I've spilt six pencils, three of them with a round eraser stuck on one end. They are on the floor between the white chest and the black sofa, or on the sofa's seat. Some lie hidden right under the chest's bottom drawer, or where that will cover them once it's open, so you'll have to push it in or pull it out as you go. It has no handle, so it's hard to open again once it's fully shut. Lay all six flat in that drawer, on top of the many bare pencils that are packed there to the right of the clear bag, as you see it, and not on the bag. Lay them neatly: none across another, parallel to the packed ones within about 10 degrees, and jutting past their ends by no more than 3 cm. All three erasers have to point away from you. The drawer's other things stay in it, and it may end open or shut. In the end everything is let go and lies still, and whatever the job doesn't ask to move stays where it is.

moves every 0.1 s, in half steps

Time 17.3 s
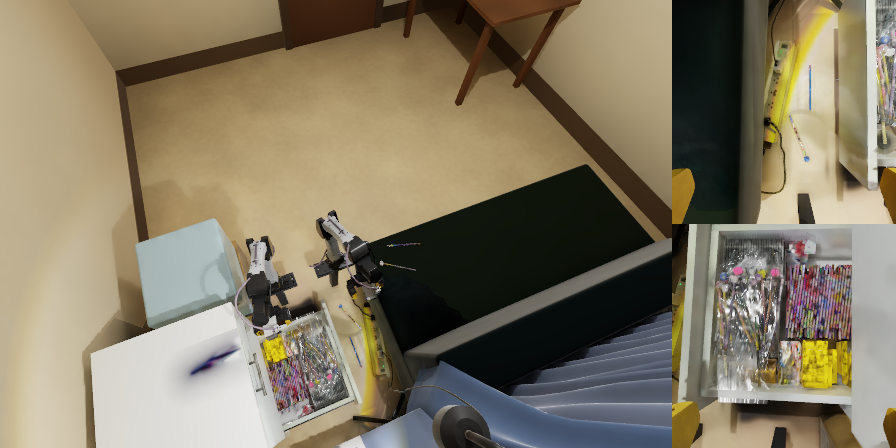C562 R446854315520587456407502462094 L540854354518589458407501462094

R528506507509500504493
R558514512519500507493
R573512512522502511500
R569506510515508510492
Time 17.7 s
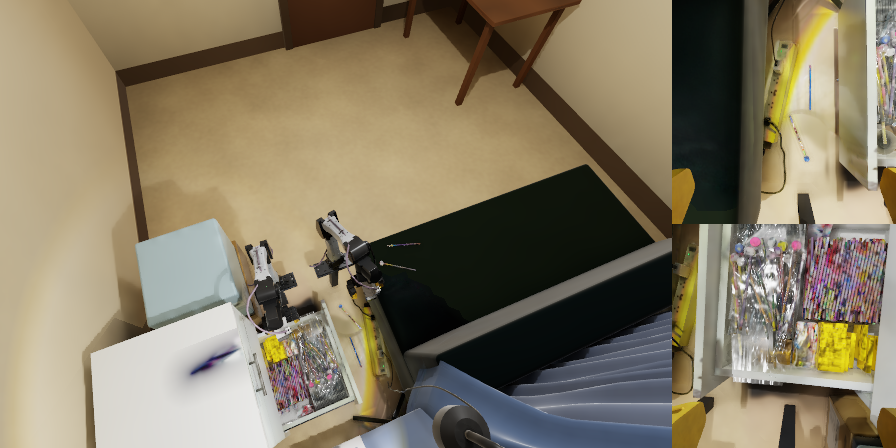C562 R454858318519593468409504458087 L540854354518589458407501462094

R564506517513510510492
R565510521512512509500
R543502511504512506500
R540510514503512503492
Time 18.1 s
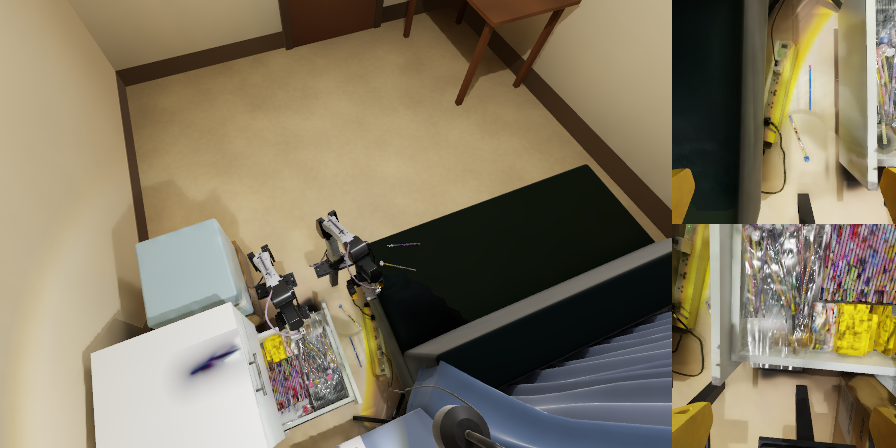C562 R466863323512597479409503459078 L540854354518589458407501462094

R541518521503510503492
R554534532509506506500
R537530521507506505500
R535538520507508505492
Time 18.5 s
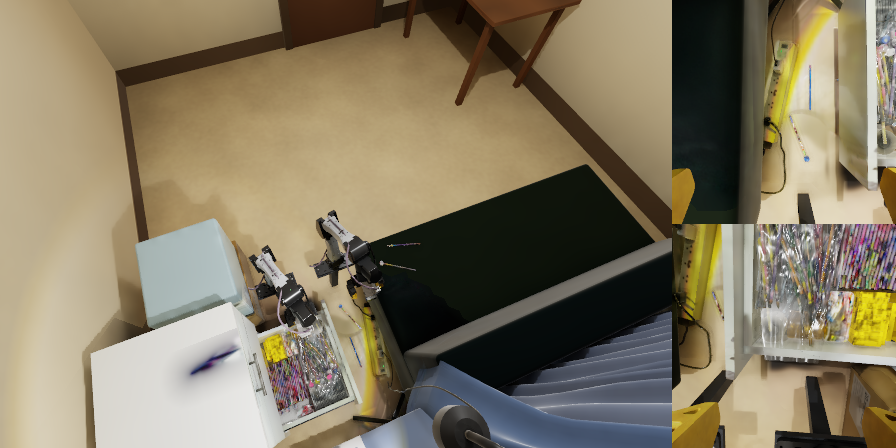C562 R473868328510598484408503460070 L540854354518589458407501462094

R538544524505508504492
R549556534507504505500
R533538524505506504500
R531542521505506504492
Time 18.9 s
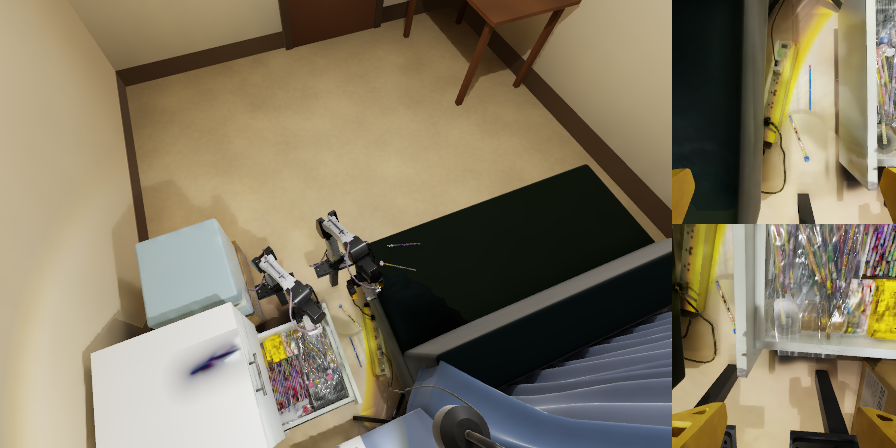C562 R479875333508599489408503460062 L540854354518589458407501462094

R537548521505506504492
R544562530507504505500
R531546521505504504500
R529548520505504504500
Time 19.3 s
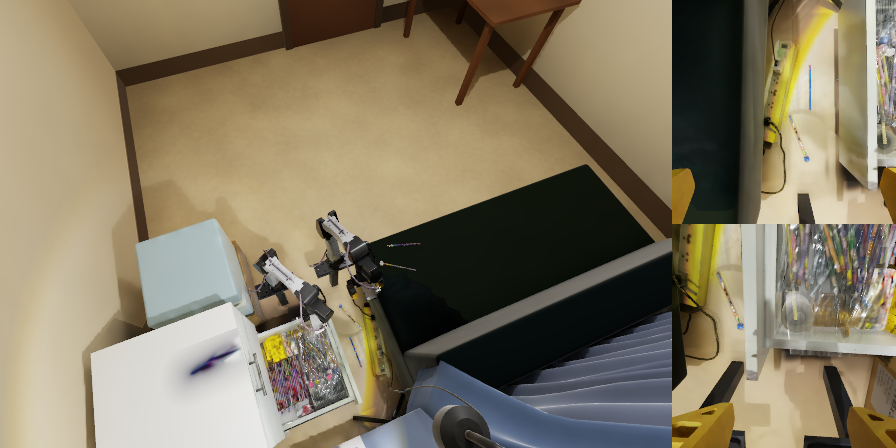C562 R485883336506600492408502461057 L540854354518589458407501462094

R534554518505504504500
R542570525509502506500
R528552517507504505500
R524554516505504504500
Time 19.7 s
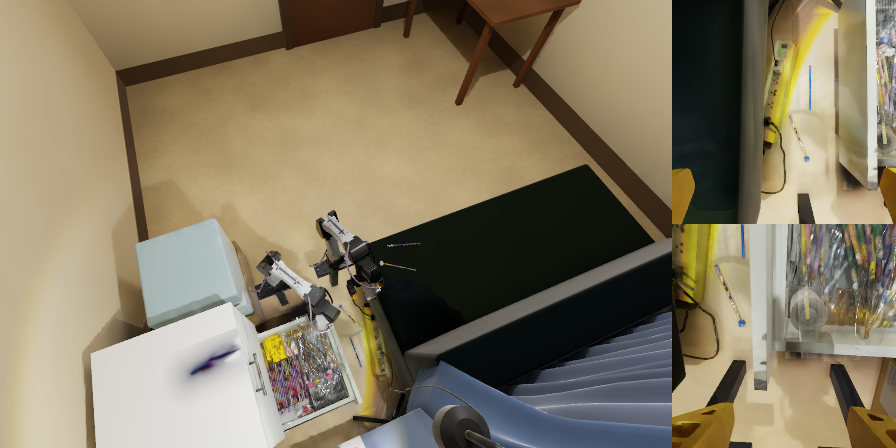C562 R490894339503600495408501462057 L540854354518589458407501462094

R529560514504504501500
R531578519507502505500
R521558517507502505500
R517556516507502503500
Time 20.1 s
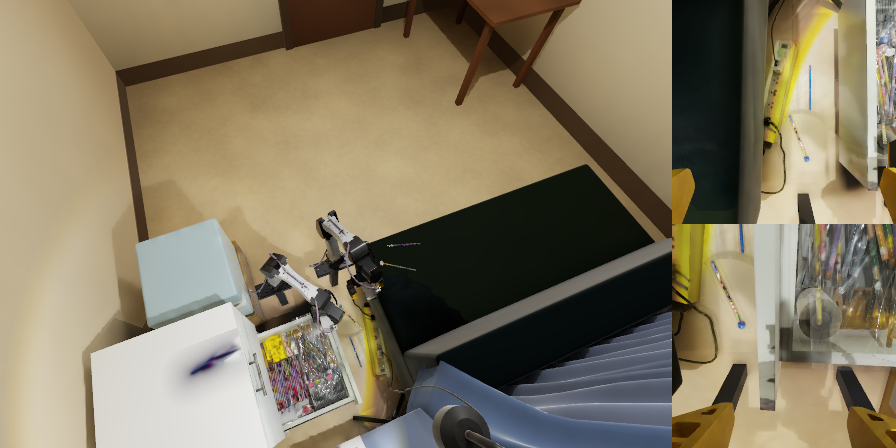C562 R493904340501600497407500462057 L540854354518589458407501462094

R522562511
R521582513506500502500
R513560516507500505500
R509560514507500505500
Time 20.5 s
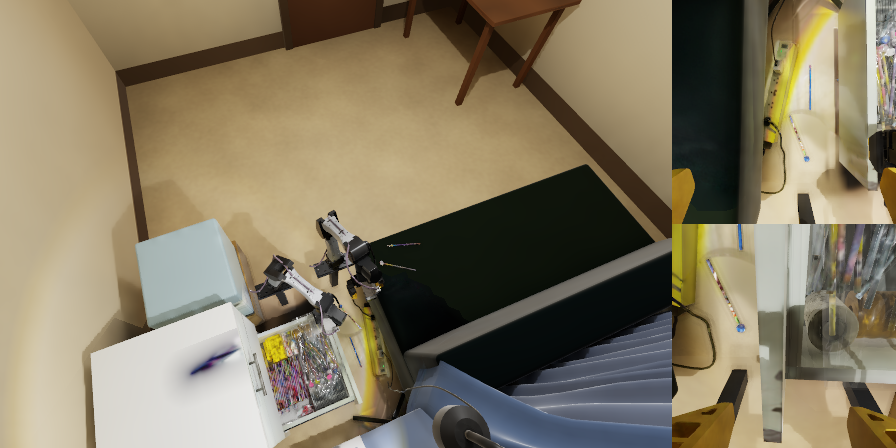C562 R495915341500600499407500463057 L540854354518589458407501462094

R513564510
R513584511
R505562515505500504500
R504560512505500504500
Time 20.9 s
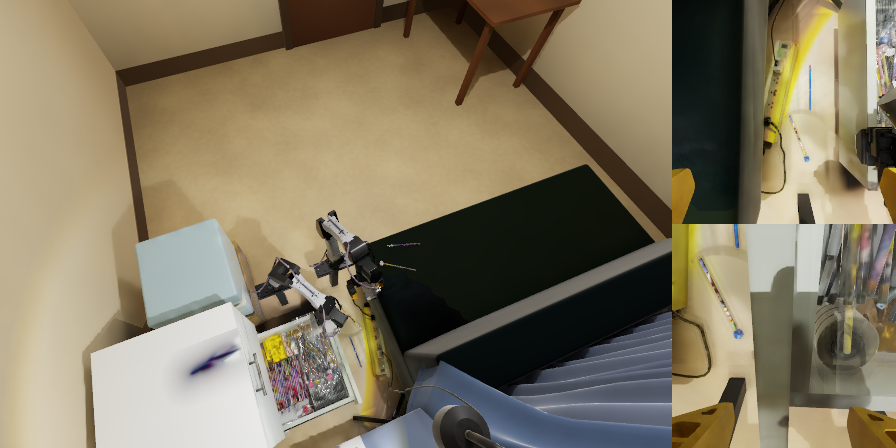C562 R497927341499600500407499463057 L540854354518589458407501462094

R508564507
R505558509
R497536514
R503510508
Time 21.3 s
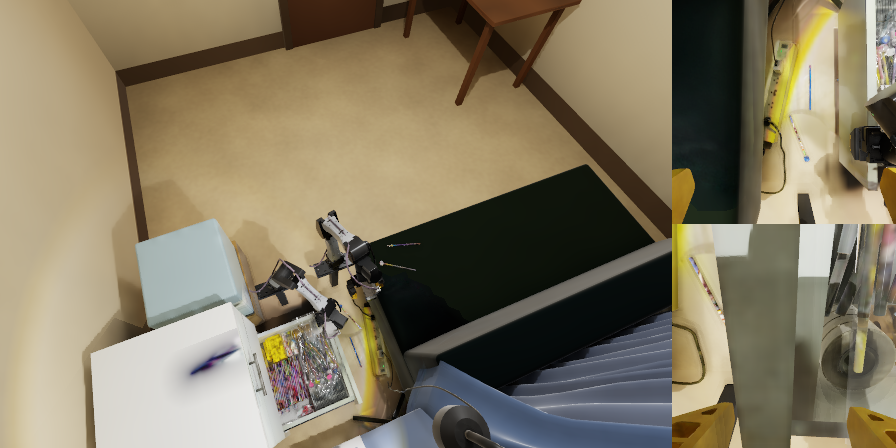C562 R496934342498600501407499463057 L540854354518589458407501462094

R509502506501500498460
R509502506501500498460
R509502506501500498480
hold
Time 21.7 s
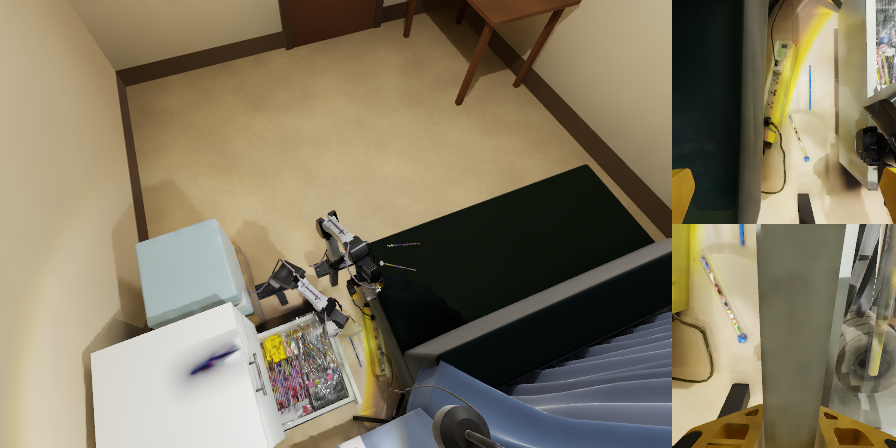C562 R498934342501600502407502462019 L540854354518589458407501462094

R496502499
R496502499
R496502499499500504481
hold
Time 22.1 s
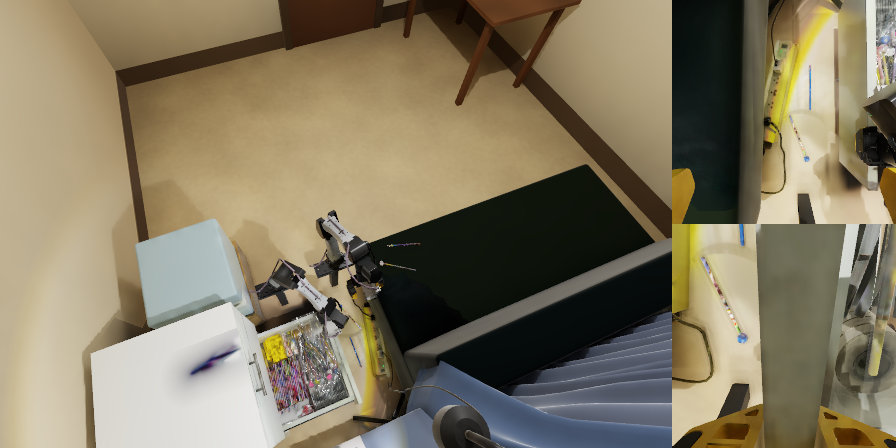C562 R498934342501600502407502462019 L540854354518589458407501462094

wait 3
R468502487
R441502476
R430502475
R406502467
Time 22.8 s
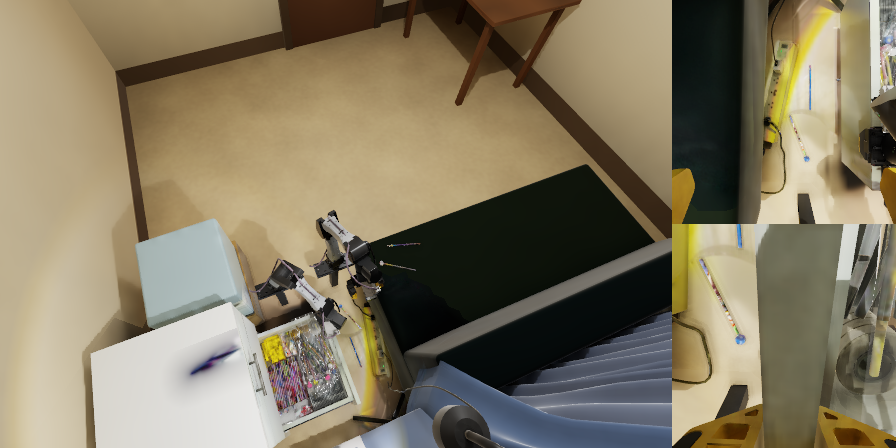C562 R495934341503600501407503463019 L540854354518589458407501462094

R391502459
R386502457
R384502456
R388502458
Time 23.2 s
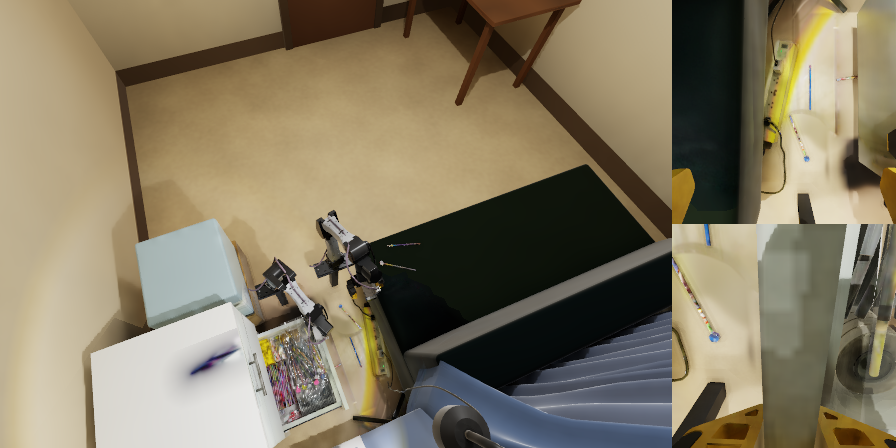C562 R481934336502600502408503462019 L540854354518589458407501462094

R393500460
R393500460
R394500458
R396500459
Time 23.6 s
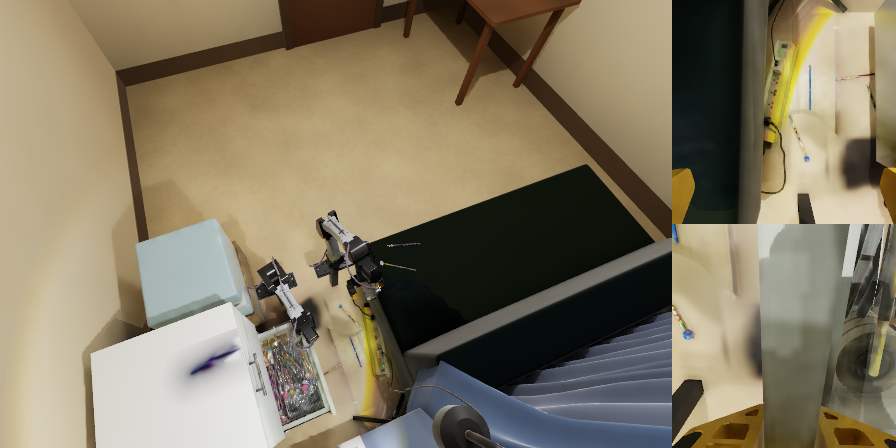C562 R468934330502600502408503461019 L540854354518589458407501462094

R396500459
R396500459
R398500459
R397500461
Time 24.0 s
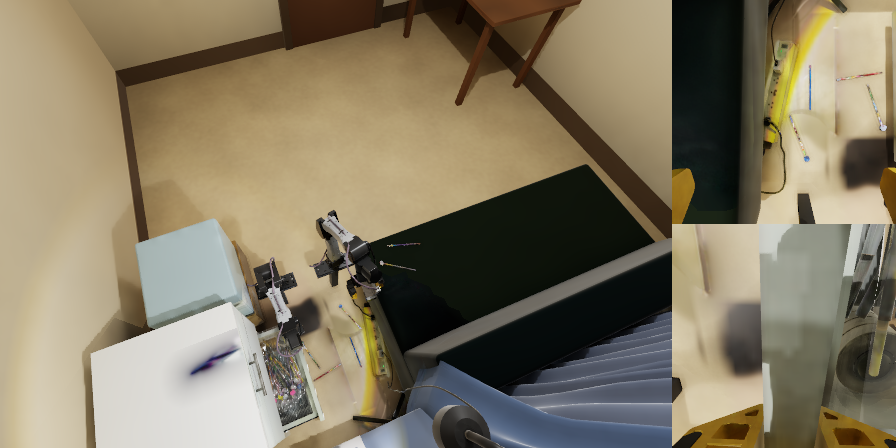C562 R454934325502600503408503461019 L540854354518589458407501462094

R401500463
R408500466
R425500472
R438500473
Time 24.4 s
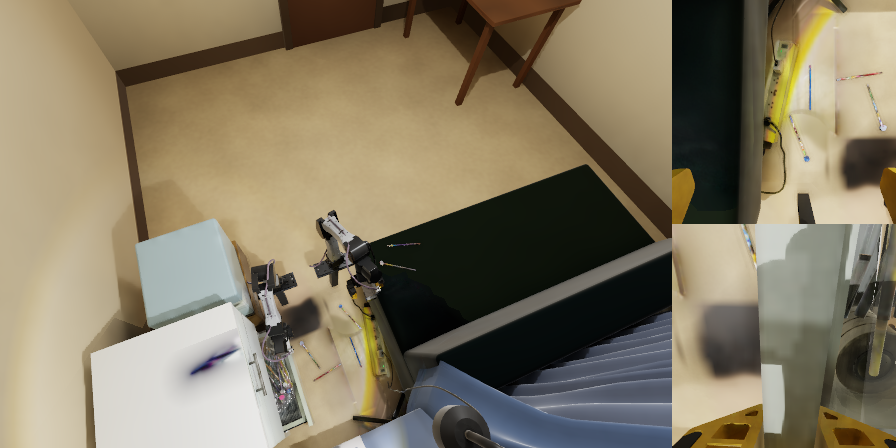C562 R443934320502600502407502462019 L540854354518589458407501462094

R447500477
R452500479
R454500480
R456500480
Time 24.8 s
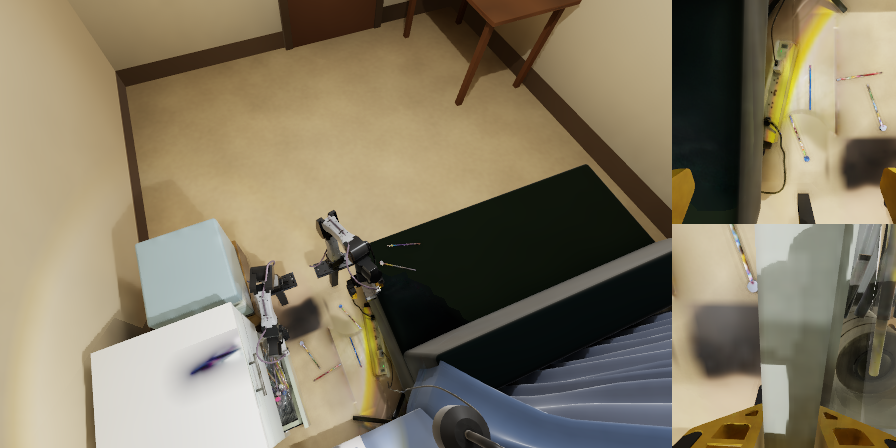C562 R439934319502600501407502462019 L540854354518589458407501462094

R458500481
R460500482
R460500482
R460500482
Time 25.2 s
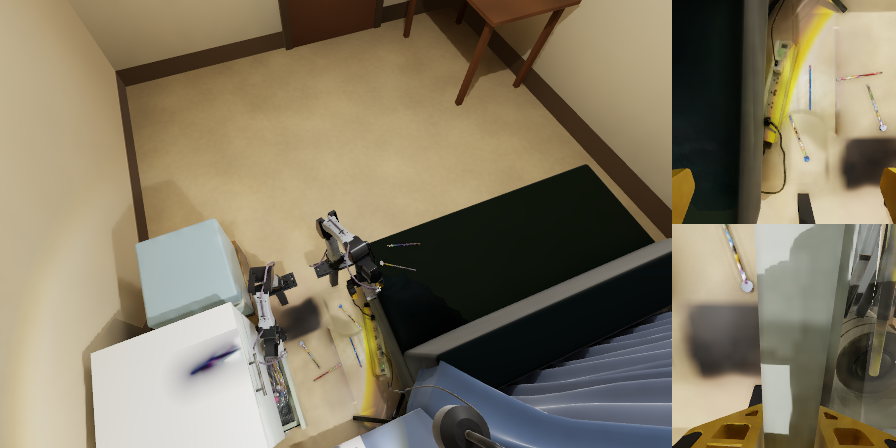C562 R436934318502600501407502462019 L540854354518589458407501462094

R464500483
R469500486
R475500488
R477500489
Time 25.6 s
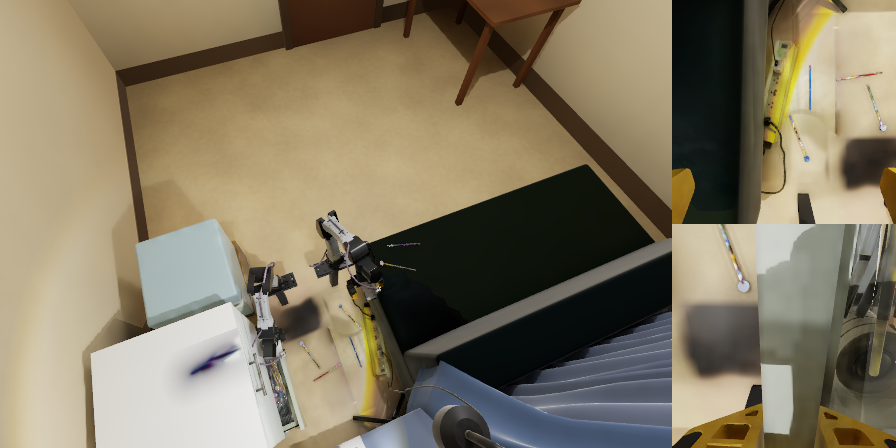C562 R435934317502600501407502462019 L540854354518589458407501462094

R477500489
R477500489
R477500489
R477500489
R477500489 L504524484506498500493
R477500489 L508550469514494501493
R477500489 L513566458518492503500
R477500489 L515572457520488504492
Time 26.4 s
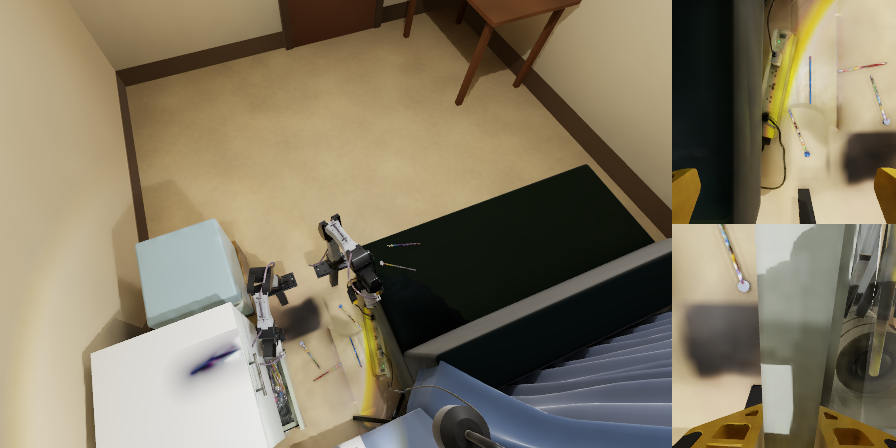C562 R435934317502600501407502462019 L541863348516592465407502463086

R477500489 L516568459520486504492
R477500489 L516568459521484502500
R477500489 L513546473513486501500
R477500489 L512548475513486501492
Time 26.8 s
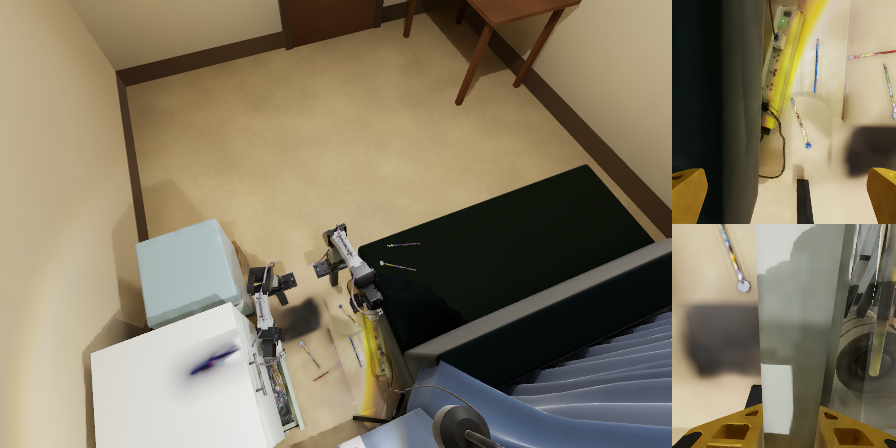C562 R435934317502600501407502462019 L542873342515596476409504460080

R477500489 L513552468513486499492
R477500489 L512570459517488500500
R477500489 L509554471513490501500
R477500489 L510552476513488501492
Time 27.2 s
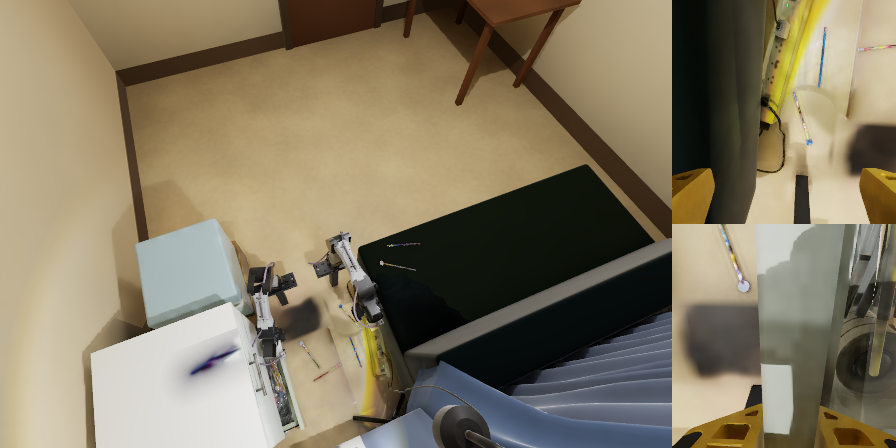C562 R435934317502600501407502462019 L543883337515598486410507456071

R477500489 L511554472511486500492
R477500489 L510570463514486501500
R477500489 L508552473511488500500
R477500489 L507550477509488499492
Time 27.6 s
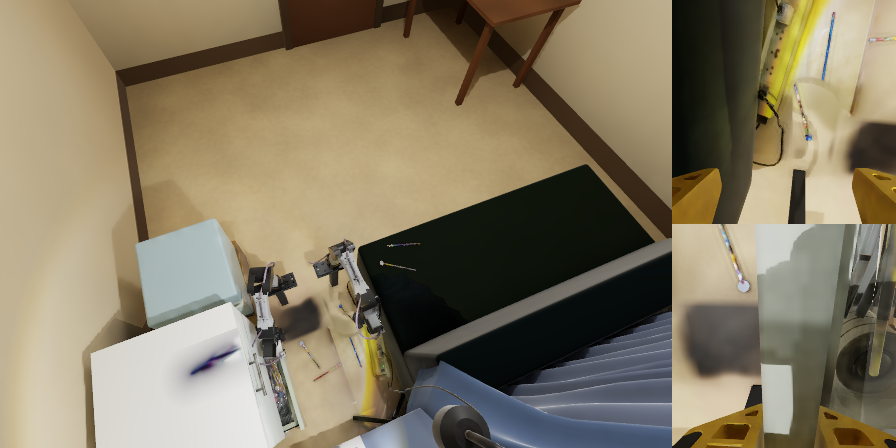C562 R435934317502600501407502462019 L544894333513599495412510453064

R477500489 L508552473507488498492
R477500489 L507572471513486501500
R477500489 L504556478511490500500
R477500489 L503554482509490499492
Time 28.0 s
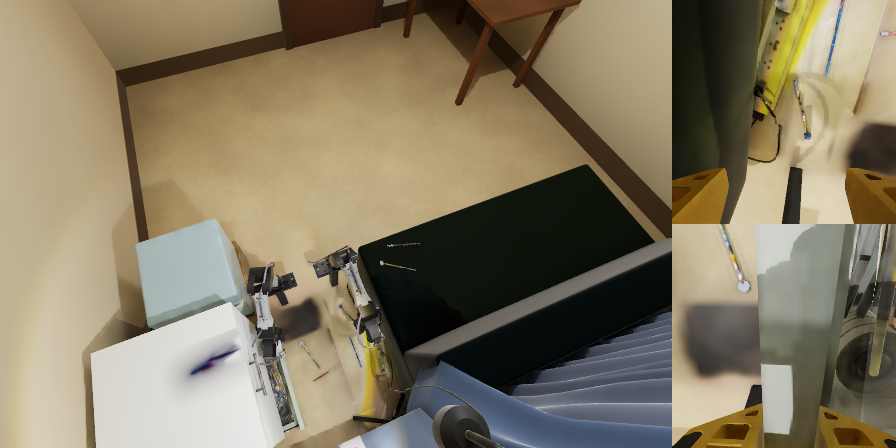C562 R435934317502600501407502462019 L544905330512599503414512450056

R477500489 L503556482505488498492
R477500489 L502576484509486499500
R477500489 L498562493509490499500
R477500489 L495564502509490499491
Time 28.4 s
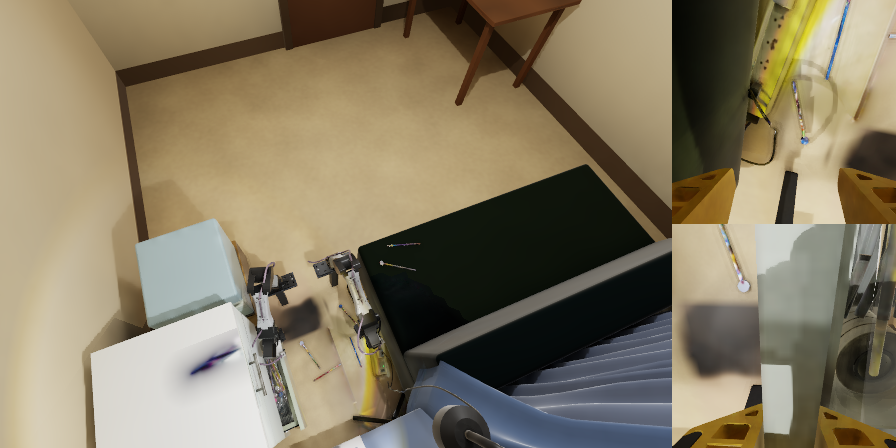C562 R435934317502600501407502462019 L544915328511599507416513447049

R477500489 L494566504505490498491
R477500489 L490582509509488499500
R477500489 L491564512511490500500
R477500489 L489562517507490498500
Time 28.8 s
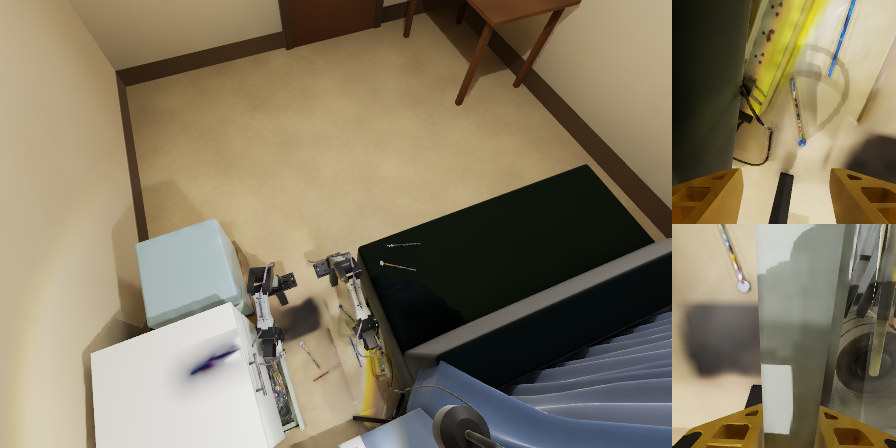C562 R435934317502600501407502462019 L543925329510599511418515445043

R477500489 L489564517501490496500
R477500489 L485578526505490498500
R477500489 L489554523504492500500
R477500489 L487556527504492500500
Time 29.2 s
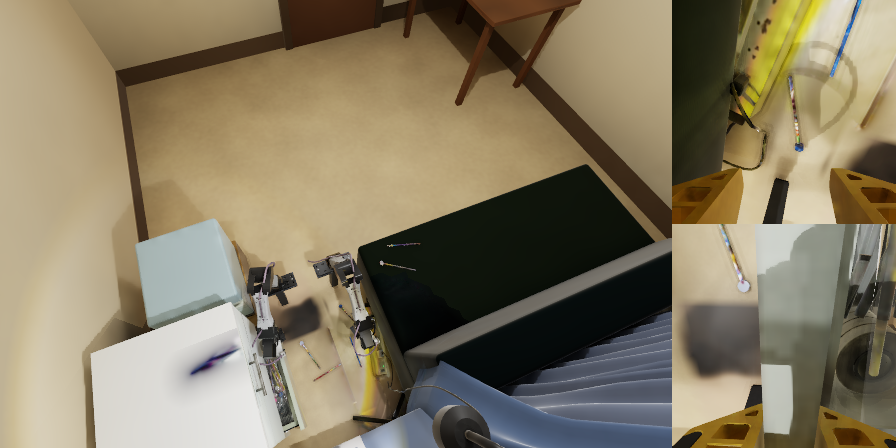C562 R435934317502600501407502462019 L541936332511599512420516442043

R477500489 L484560528501492498500
R477500489 L478572539501492498500
R477500489 L483552532503492499500
R477500489 L482552536503492497500
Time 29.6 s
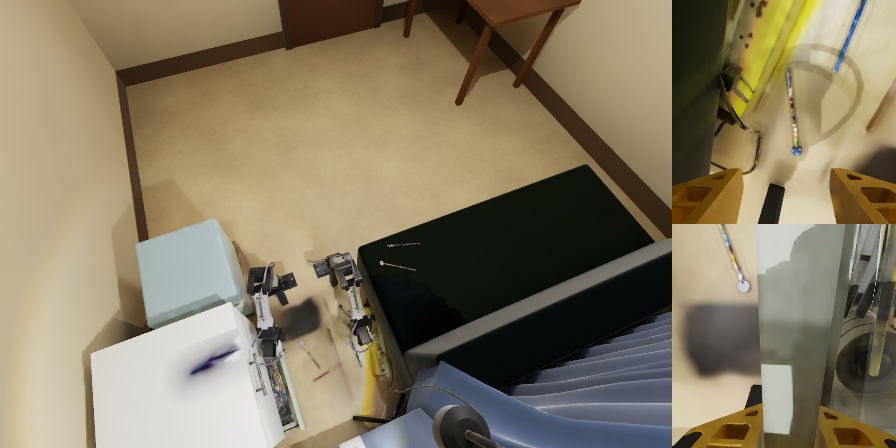C562 R435934317502600501407502462019 L538946337511599512421516440043

R477500489 L482556536500492496500
R477500489 L475566548501492496500
R477500489 L482548540503494499500
R477500489 L482548540501494498500
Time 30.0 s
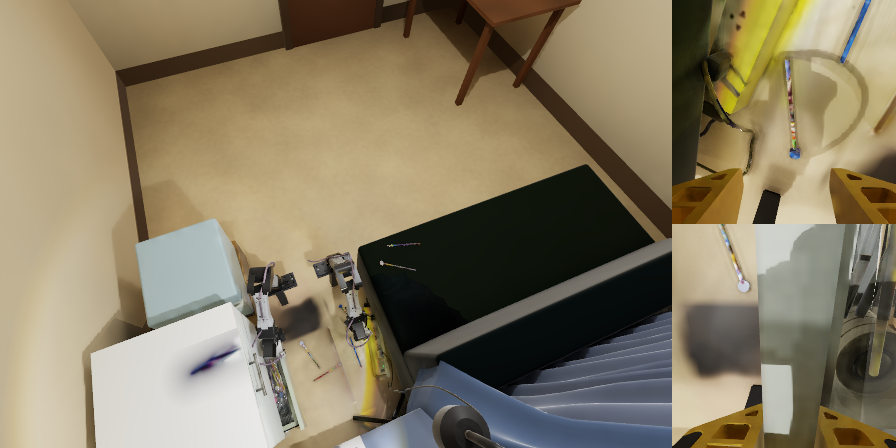C562 R435934317502600501407502462019 L534955343512599511423516438043

R477500489 L483552538497494497500
R477500489 L475562552500494496500
R477500489 L480546544503494497500
R477500489 L482546545503494497500
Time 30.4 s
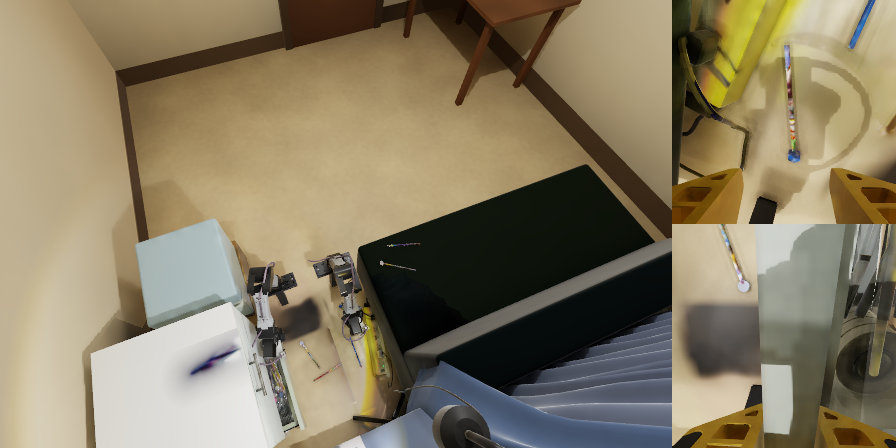C562 R435934317502600501407502462019 L531963350513599509424515437043

R477500489 L484550541495494496500
R477500489 L478562556497494497500
R477500489 L482544551503494497500
R477500489 L484544545503494497500
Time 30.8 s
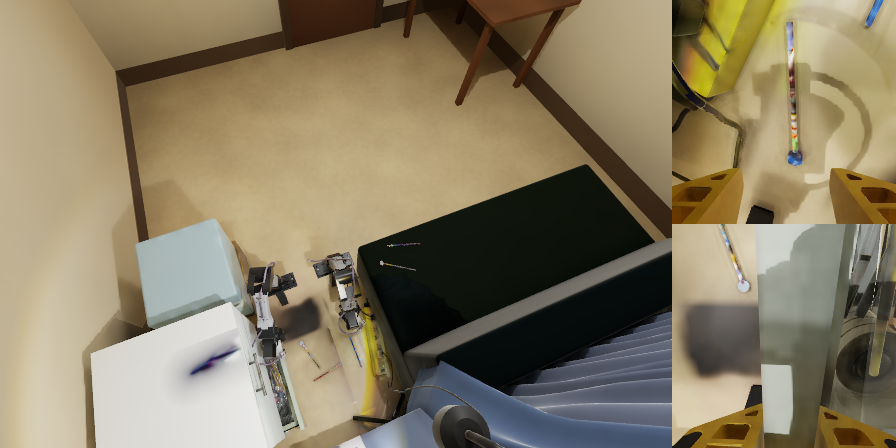C562 R435934317502600501407502462019 L528972357514599506425515436043

R477502489 L490550537496494494500
R477500489 L485560548498494495500
R477500489 L486546551505494498500
R477500489 L491540533503496499500
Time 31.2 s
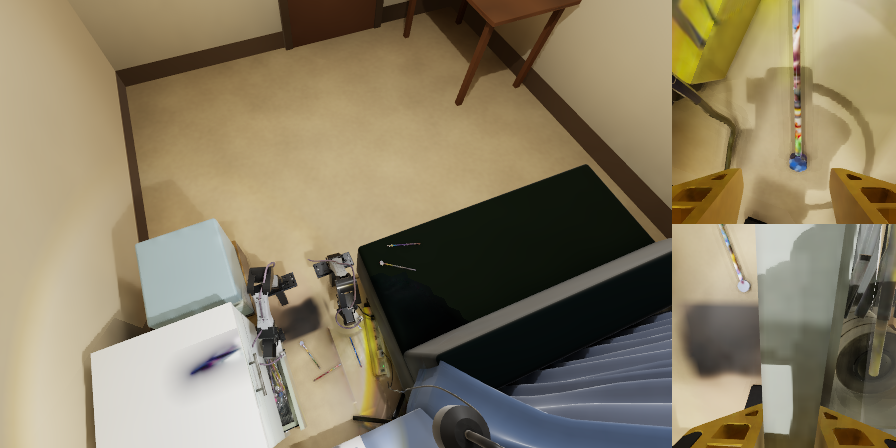C562 R435934317502600501407502462019 L525980363515599505426514434043

R477500489 L499536513
R477500489 L499538514
R477500489 L497534518
R477500489 L500528511
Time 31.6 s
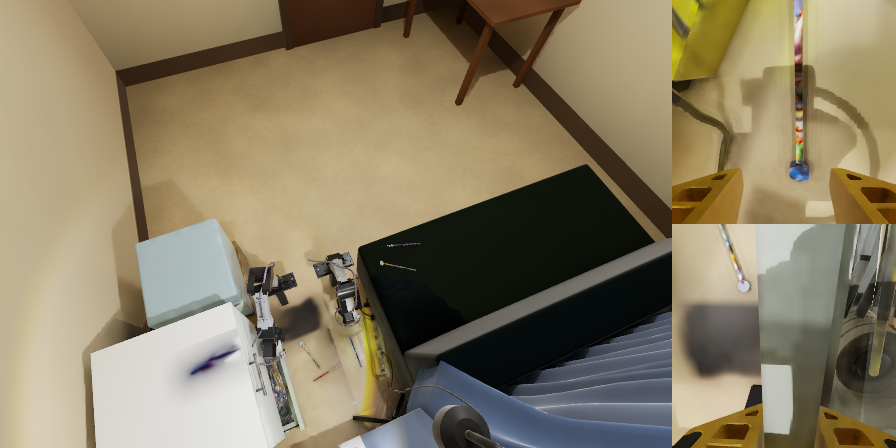C562 R435934317502600501407502462019 L525986366515599504426514434043

R477500489 L502522505
R477500489 L503518499497496497500
R477500489 L503518497497496497500
R477500489 L503518497
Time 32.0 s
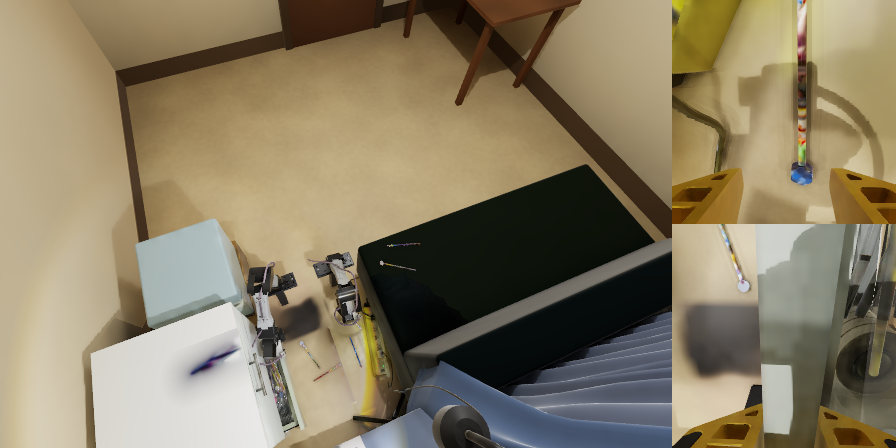C562 R435934317502600501407502462019 L524989368515599505426514434043

R477500489 L503520497
R477500489 L506514491497498497500
R477500489 L506508490495498496500
R477500489 L507504488495498496500
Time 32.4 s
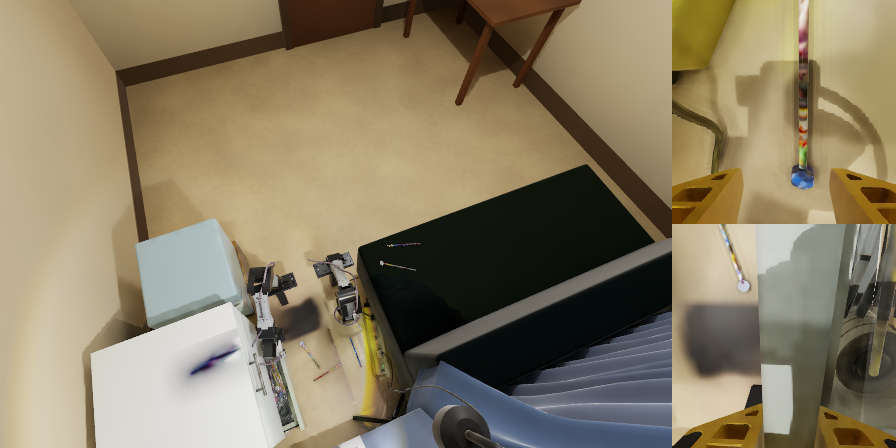C562 R435934317502600501407502462019 L524991368515599505426514434043

R477500489 L506502491
R477500489 L504502495
R477500489 L505502493
R477500489 L504502495
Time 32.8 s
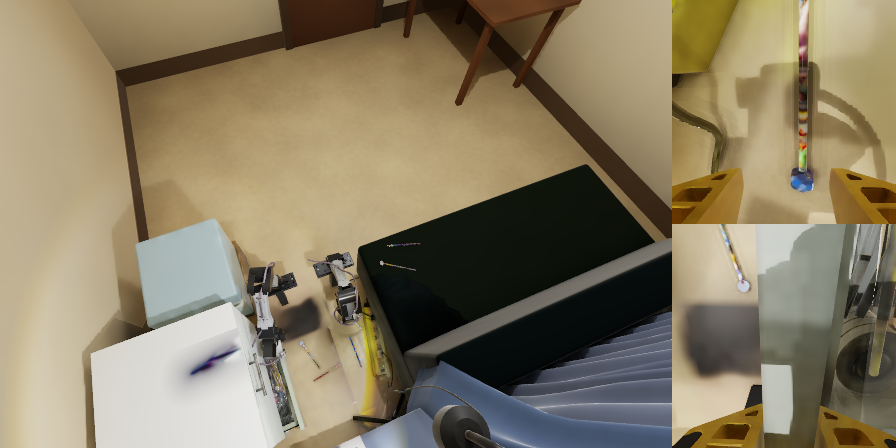C562 R435934317502600501407502462019 L524991368516599504427514434043

R477500489 L502502494
R477500489 L502502494
R477500489 L501502496
R477500489
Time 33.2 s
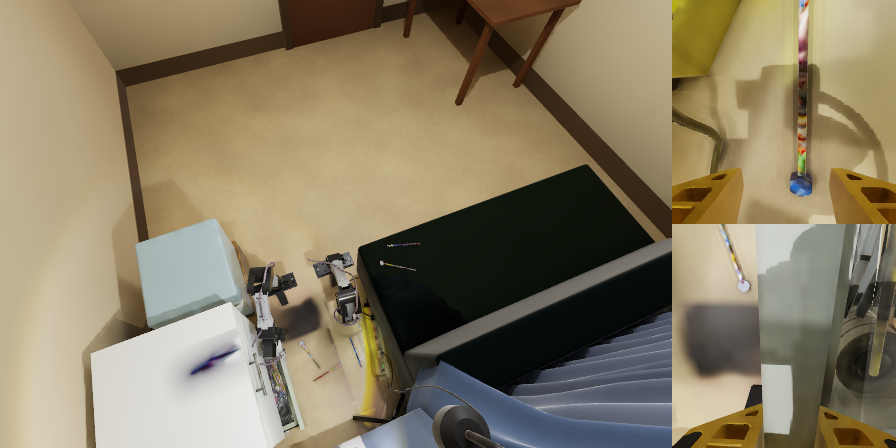C562 R435934317502600501407502462019 L525991367517599503427515433043

R477500489
R477500489
R477500489 L497506501
R477500489 L497510501
R477500489 L496514505
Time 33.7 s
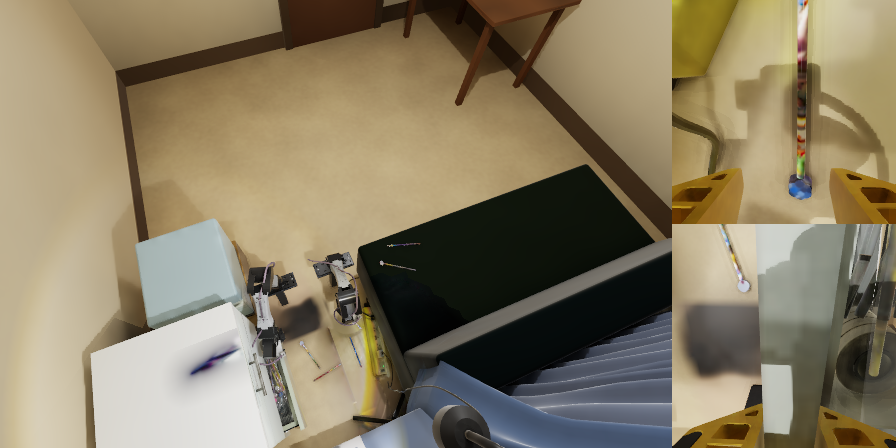C562 R435934317502600501407502462019 L525992367517599503427514433042

R477500489 L496516505
R477500489 L494516504
R477500489 L494516504
R477500489 L497510501
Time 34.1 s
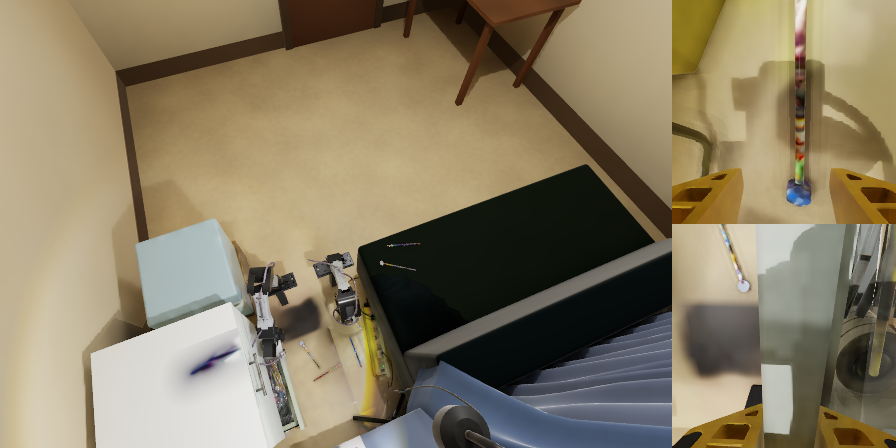C562 R435934317502600501407502462019 L524995368517599503427514433042

R477500489 L497510503
R477500489 L497512503
R477500489 L496516505
R477500489 L495516507
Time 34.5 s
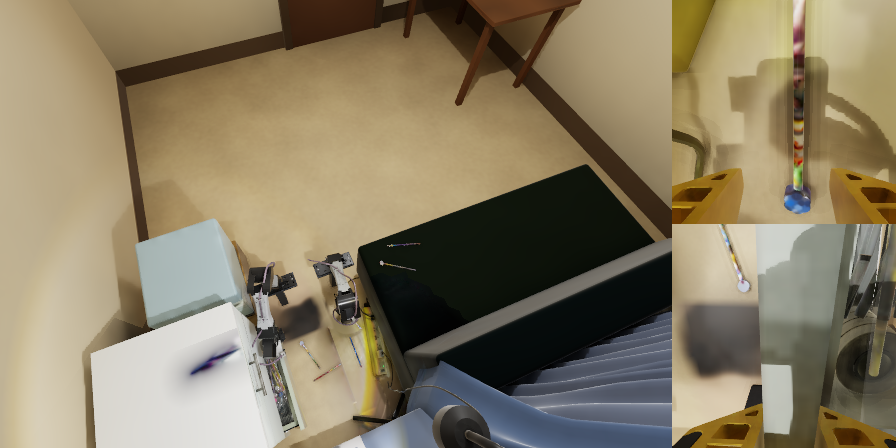C562 R435934317502600501407502462019 L523998368517599503427514433042

R477500489 L494516504
R477500489 L494516504
R477500489 L497510503
R477500489 L497510503
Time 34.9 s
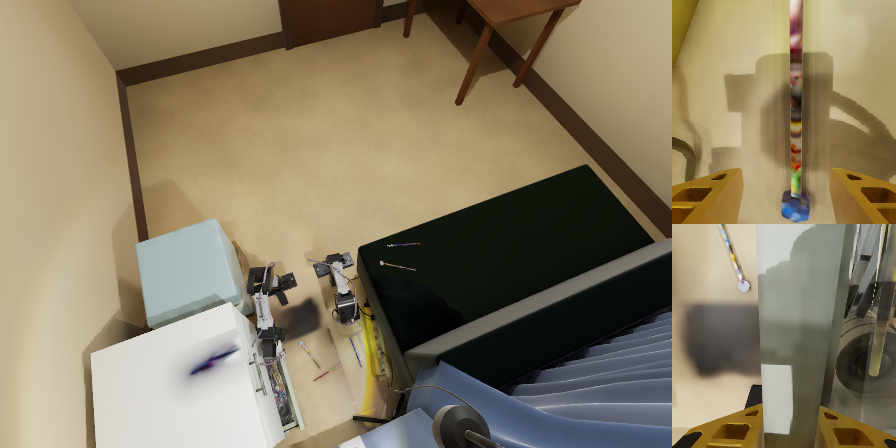C562 R435934317502600501407502462019 L523999369517599503427514433042

R477500489 L497512503
R477500489 L496516505502502501500
R477500489 L495516507
R477500489 L494514504
